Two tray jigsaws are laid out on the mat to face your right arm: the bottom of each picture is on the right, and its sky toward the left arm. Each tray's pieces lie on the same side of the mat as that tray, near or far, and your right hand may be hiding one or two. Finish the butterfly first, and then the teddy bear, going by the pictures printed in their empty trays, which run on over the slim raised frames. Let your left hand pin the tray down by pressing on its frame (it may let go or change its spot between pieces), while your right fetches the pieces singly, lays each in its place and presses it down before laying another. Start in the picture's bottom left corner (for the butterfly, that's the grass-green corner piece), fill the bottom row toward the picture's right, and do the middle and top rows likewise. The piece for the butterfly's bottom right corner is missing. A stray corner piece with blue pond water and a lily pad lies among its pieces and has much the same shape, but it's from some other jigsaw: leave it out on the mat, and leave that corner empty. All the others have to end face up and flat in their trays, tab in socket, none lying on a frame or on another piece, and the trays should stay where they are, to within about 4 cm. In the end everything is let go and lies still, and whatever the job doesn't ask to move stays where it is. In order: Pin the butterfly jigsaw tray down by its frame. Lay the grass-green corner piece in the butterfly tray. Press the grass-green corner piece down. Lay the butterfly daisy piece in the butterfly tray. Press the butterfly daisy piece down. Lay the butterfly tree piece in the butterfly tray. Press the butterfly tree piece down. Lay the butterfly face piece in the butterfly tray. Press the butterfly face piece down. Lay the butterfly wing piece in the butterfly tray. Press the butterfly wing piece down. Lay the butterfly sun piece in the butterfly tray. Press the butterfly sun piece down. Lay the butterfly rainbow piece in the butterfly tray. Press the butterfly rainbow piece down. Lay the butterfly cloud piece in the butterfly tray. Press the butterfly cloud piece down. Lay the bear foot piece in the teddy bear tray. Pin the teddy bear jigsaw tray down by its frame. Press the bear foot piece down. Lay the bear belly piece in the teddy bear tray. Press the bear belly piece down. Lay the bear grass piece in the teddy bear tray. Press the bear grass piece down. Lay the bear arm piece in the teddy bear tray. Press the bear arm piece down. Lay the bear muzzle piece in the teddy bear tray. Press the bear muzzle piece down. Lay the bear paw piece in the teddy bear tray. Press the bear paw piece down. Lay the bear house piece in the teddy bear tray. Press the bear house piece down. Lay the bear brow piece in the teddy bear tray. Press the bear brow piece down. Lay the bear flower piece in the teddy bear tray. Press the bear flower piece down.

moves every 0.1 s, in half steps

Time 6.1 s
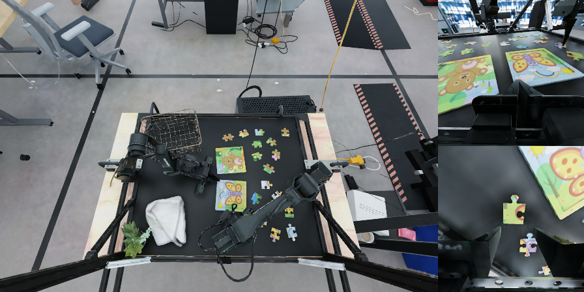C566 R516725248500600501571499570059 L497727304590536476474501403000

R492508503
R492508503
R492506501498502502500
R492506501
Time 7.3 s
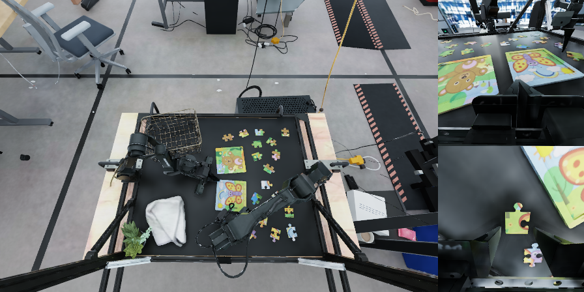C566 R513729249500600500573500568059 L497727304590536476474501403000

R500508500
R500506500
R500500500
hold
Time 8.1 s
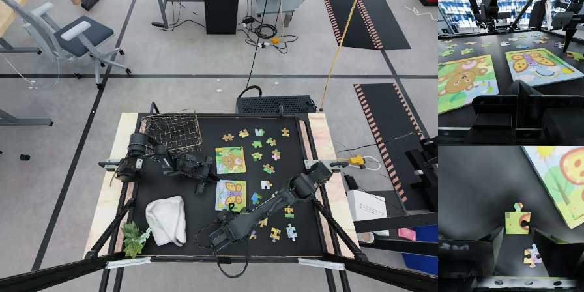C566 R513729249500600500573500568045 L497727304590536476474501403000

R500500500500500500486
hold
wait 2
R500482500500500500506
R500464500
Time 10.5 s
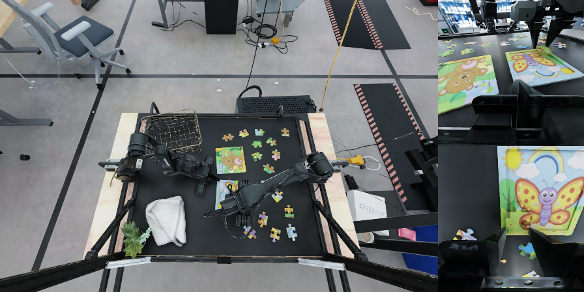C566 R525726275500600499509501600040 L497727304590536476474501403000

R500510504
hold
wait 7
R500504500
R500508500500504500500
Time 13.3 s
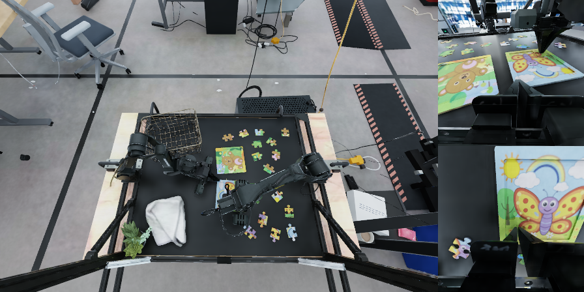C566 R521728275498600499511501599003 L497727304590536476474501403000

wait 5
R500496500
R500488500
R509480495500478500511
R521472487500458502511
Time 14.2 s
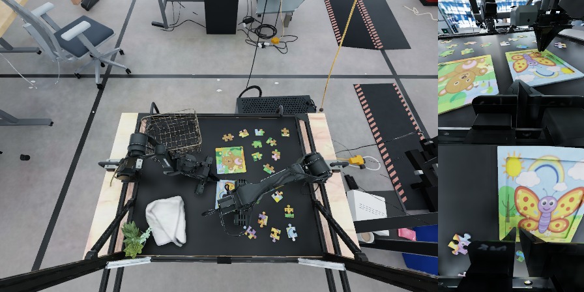C566 R523726275499600499502501600009 L497727304590536476474501403000

R549472474502424502529
R574478463504400502523
R585490456502388502530
R583496456502390502519
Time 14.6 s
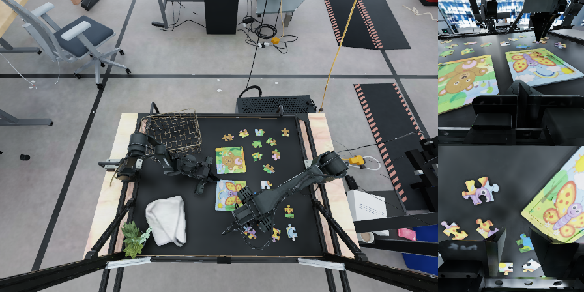C566 R537723268499600499438501579045 L497727304590536476474501403000

R574508461502402502511
R564514466502412502500
R542518479500438502500
R521518489500458502500
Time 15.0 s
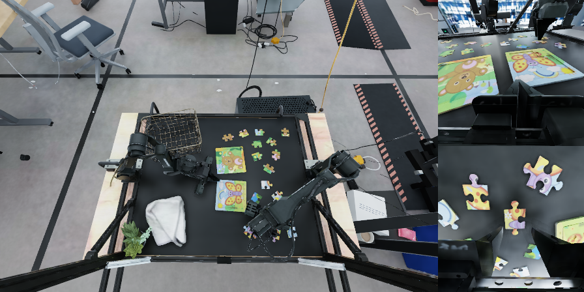C566 R548726262500600499406500535051 L497727304590536476474501403000

R505510495500480502500
hold
hold
hold
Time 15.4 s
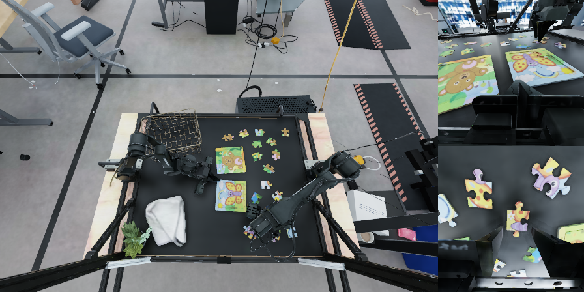C566 R549727262500600498404500529052 L497727304590536476474501403000

hold
R500506500500504500500
R498512500500508500500
R498516500500506500500
R500516500
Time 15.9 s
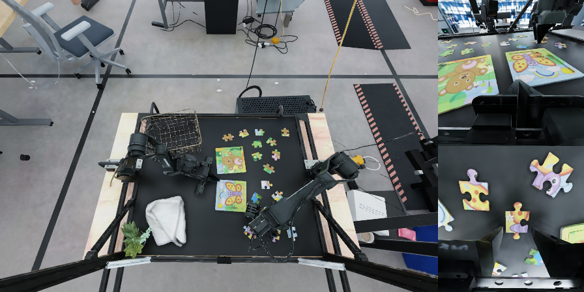C566 R548728262500600498406500533052 L497727304590536476474501403000

R500508500500500500484
R500502500500500500484
R500500500500500500490
hold
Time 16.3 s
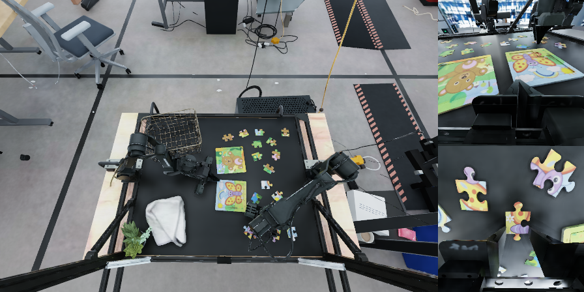C566 R548730262499600499406500533039 L497727304590536476474501403000

R500482500
R500464500
R498472498500500500506
R500490500
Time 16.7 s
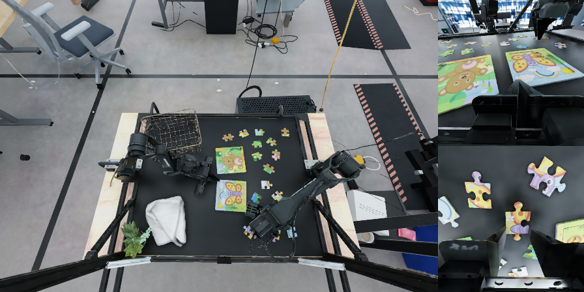C566 R548725262500600499406500533039 L497727304590536476474501403000

hold
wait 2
R488492514500498500500
R475482527500494500500
R448482555500488502500
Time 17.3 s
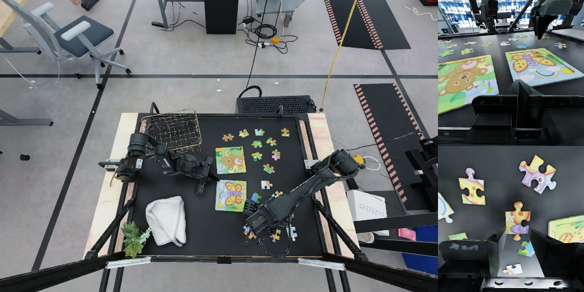C566 R545723266500600499405500530039 L497727304590536476474501403000

R430488573500484502500
R423498584502482502500
R423502582502480502500
R430510573502482500500
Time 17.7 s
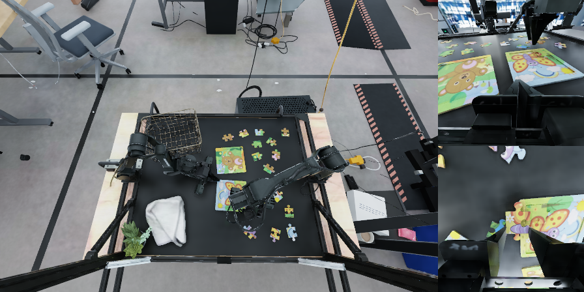C566 R530723282499600499402500518039 L497727304590536476474501403000

R439512566500486500500
R459516543500490500500
R475516527500492500500
R489514509
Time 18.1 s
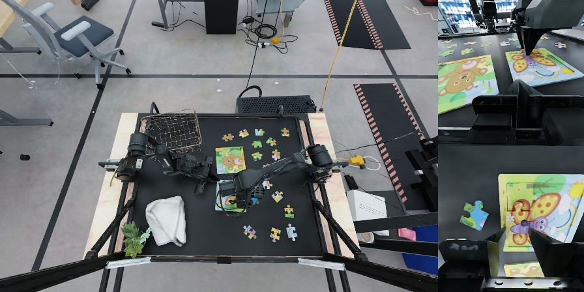C566 R523727290500600499401500512039 L497727304590536476474501403000

R496510502
R500504500
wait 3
R498500498
R498500496
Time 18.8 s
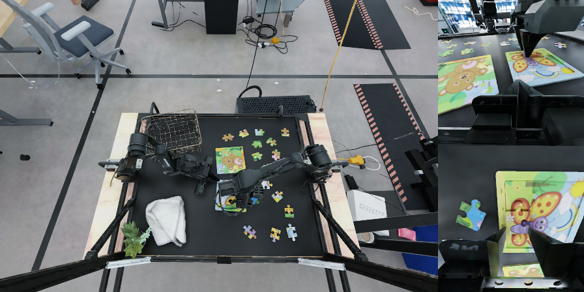C566 R522728290500600499401500511039 L497727304590536476474501403000

R498500496
hold
hold
hold
hold
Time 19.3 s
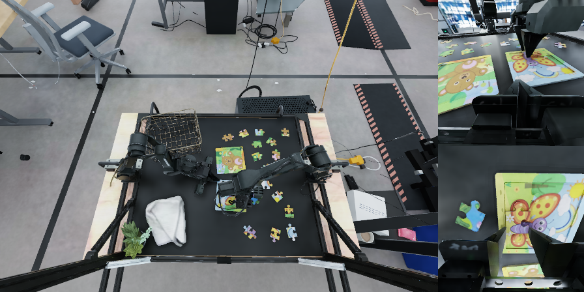C566 R522728290500600499401500511039 L497727304590536476474501403000

R502500500500500500514
R500500500500500500507
R500496500
R500492500
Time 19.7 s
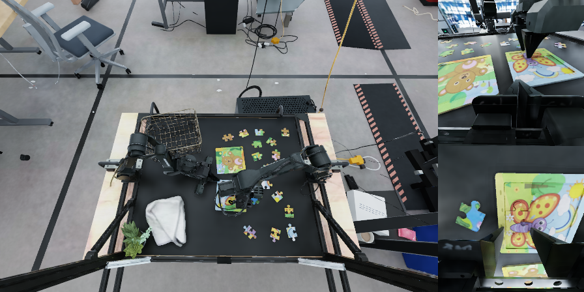C566 R522727289500600499401500511047 L497727304590536476474501403000

R501494492500500500475
R498494482500500502475
R498502480500500502469
R496508484500500500482
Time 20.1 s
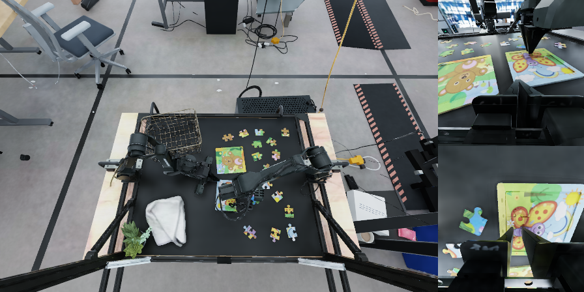C566 R522727286499600499401499511010 L497727304590536476474501403000

R499512492500500500492
R502512498
R504508502
R502504502
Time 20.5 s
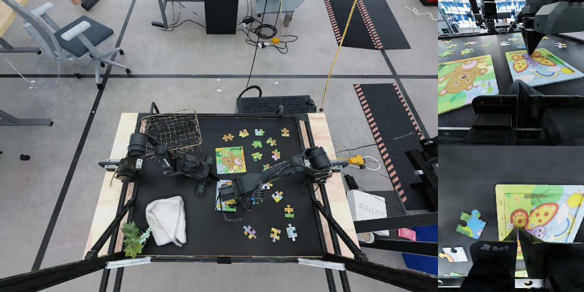C566 R522728286499600498401499511003 L497727304590536476474501403000

R502504502
R502504502
R504504500
R504504500
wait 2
R502496500
R500490500
R521482493502500498508
R543476489500500500508
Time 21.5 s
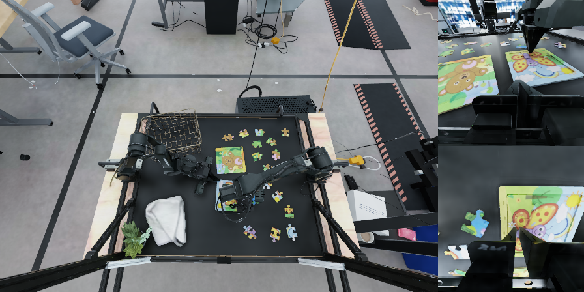C566 R524726285499600499401499511008 L497727304590536476474501403000

R588478475500498500522
R617482466500496500518
R632492460500496500528
R633496464498498498519
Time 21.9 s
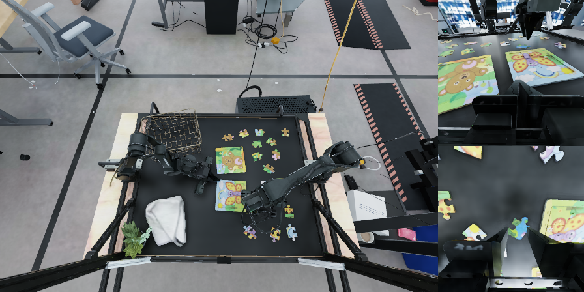C566 R547722279499600499400499509039 L497727304590536476474501403000

R633504464498498498518
R631508464500498500508
R617512466
R601514472500498500500
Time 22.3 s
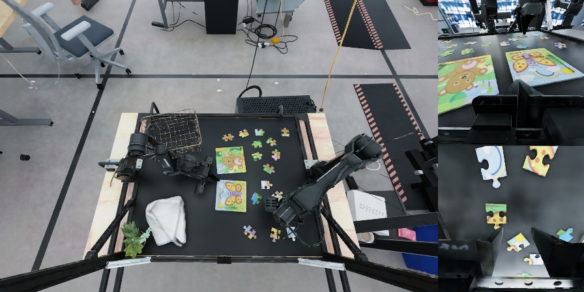C566 R570723272500600498400500508051 L497727304590536476474501403000

R568520482
R543522487
R518512496
R506504499
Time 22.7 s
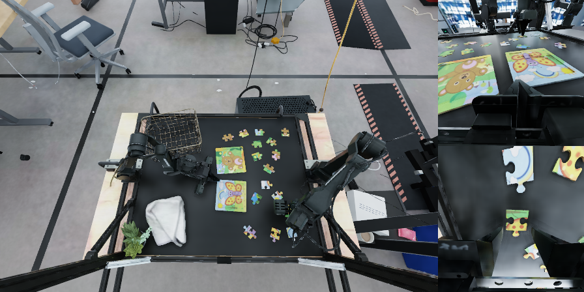C566 R580727270500600499400500508051 L497727304590536476474501403000

hold
hold
hold
R500506500
R502514498500504500500
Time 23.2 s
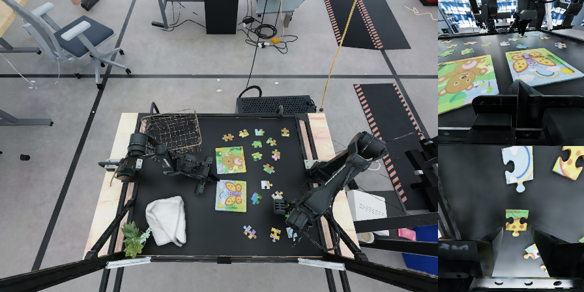C566 R580727270499600499400500508051 L497727304590536476474501403000

R502516498
R500516500
R500508500500500500484
R500502500500500500484
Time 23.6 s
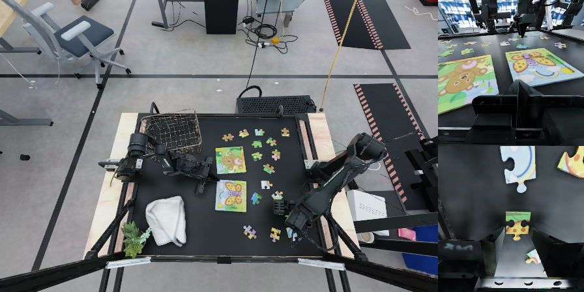C566 R580730269499600498400500510042 L497727304590536476474501403000

R500500500500500500490
hold
R500482500
R500464500
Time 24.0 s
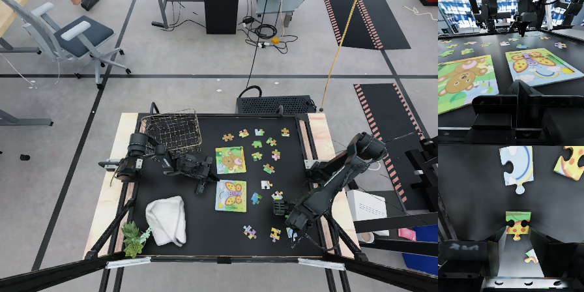C566 R579728269499600498400499510039 L497727304590536476474501403000

R500474500500500500507
R500492500
hold
hold
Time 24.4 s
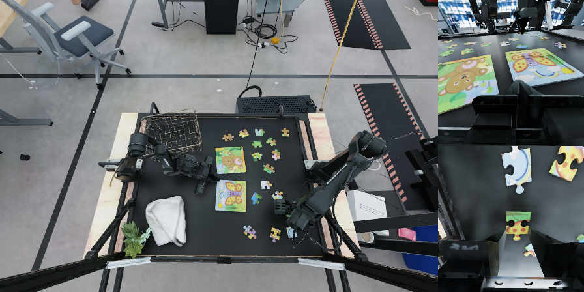C566 R580725269499600498400500510039 L497727304590536476474501403000

hold
R478492503
R457484507
R415482512
R390488519
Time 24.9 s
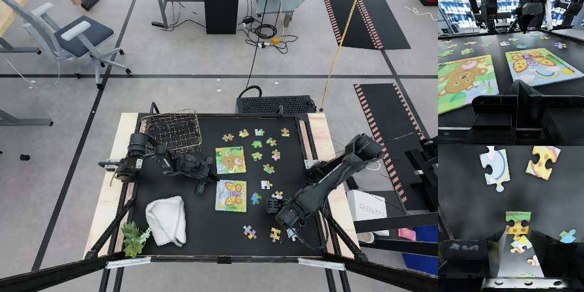C566 R568723271500600498400500510039 L497727304590536476474501403000

R374492521
R376494521
R376498521502500502500
R374498521
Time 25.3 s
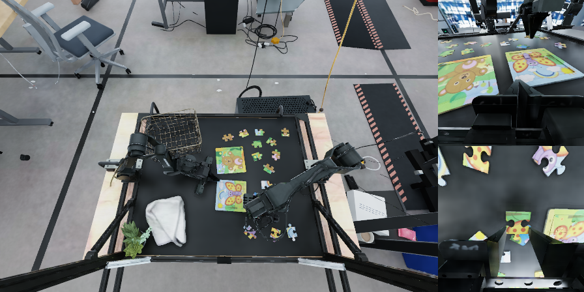C566 R543723275499600498400499510039 L497727304590536476474501403000

R376502521
R374504521
R388508520
R401510516
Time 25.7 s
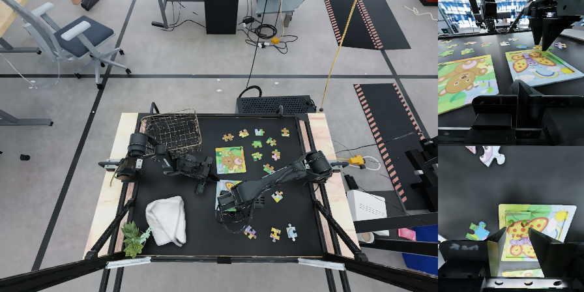C566 R519724279499600499400499510039 L497727304590536476474501403000

R433512510
R457516507
R480512502
R494510501
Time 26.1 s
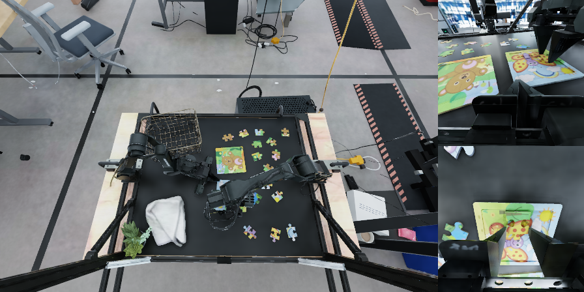C566 R511727280500600499400500510039 L497727304590536476474501403000

hold
hold
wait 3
R500498500500502500500
R502498498
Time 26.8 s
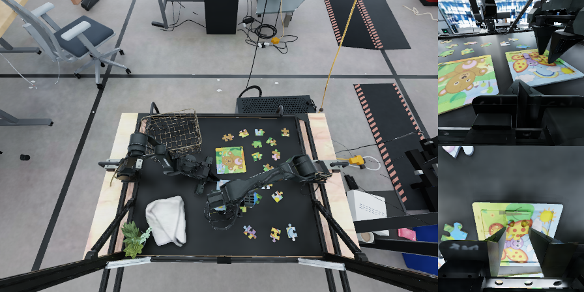C566 R511727280500600499400500510039 L497727304590536476474501403000

hold
hold
hold
hold
hold
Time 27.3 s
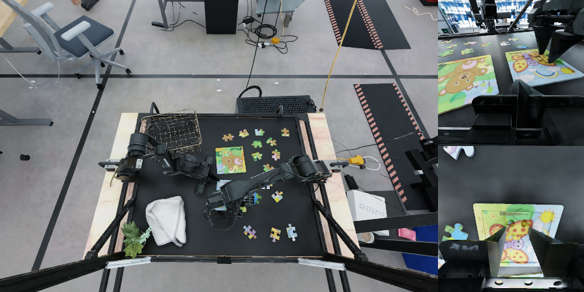C566 R511728280500600499400500510039 L497727304590536476474501403000

R500500500500502500514
R500500500500502500507
R500496500
R500492500
